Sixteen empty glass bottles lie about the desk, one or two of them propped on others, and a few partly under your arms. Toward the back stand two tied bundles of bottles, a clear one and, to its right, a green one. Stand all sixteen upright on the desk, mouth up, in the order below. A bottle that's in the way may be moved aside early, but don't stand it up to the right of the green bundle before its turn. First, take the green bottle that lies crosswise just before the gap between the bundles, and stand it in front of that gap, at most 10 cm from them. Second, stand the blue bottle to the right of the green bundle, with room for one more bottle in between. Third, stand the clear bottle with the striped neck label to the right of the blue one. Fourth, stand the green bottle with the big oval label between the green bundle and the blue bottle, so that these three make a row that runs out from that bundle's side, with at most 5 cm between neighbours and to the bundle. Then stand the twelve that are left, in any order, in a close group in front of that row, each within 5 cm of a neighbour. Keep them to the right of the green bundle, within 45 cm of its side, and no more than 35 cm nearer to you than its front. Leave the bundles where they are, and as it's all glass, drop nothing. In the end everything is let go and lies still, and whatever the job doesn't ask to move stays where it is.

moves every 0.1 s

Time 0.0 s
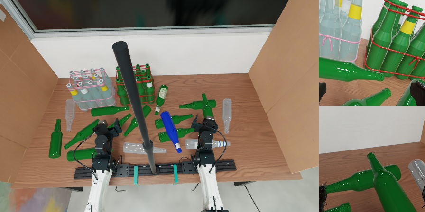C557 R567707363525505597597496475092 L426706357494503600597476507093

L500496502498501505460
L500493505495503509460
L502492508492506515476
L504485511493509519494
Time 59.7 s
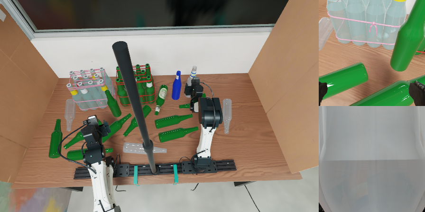C557 R557719439496518598600498504062 L409700349472537589595500530090

R495511503504498499490
R495513502503498500490
R495513501
R496510500
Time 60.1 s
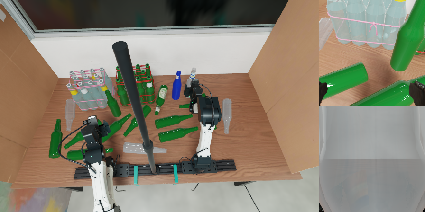C557 R557724440496516599600497505062 L409700349472537589595500530090

R496509500
R496509499
R497511499
R497510499
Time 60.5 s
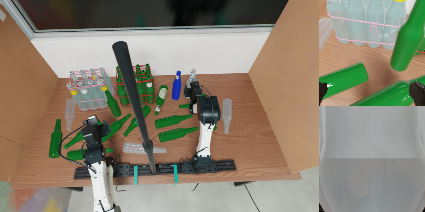C557 R557725441496515599600497505062 L409700349472537589595500530090

R497509498
R497509498
R497509498
R497509498
R497509498
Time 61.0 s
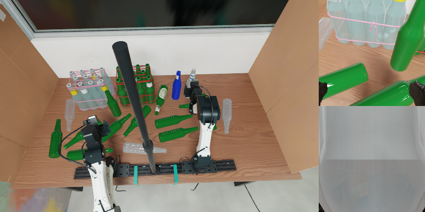C557 R557725441495513599600497505062 L409700349472537589595500530090

R497509498
R497509497
R498509497
R498509497
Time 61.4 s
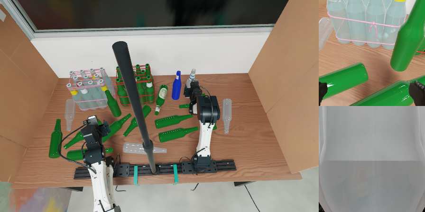C557 R556725441495512599600497505062 L409700349472537589595500530090

R498509497
R498509497
R498508497
R499508497
R499508497
R499508497
R499508497
R499508497
R499507498
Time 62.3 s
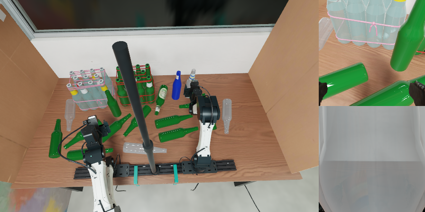C557 R556725441495512599600497505062 L409700349472537589595500530090

R499507498
R499507498
R499507498
R499507498
R499506498
R499506498
R499506498
R499506498
R499505499
R499504499
R499504499
R499504499
R499504499
R499504499
R499504499
R499504499
R499504499
R499504499
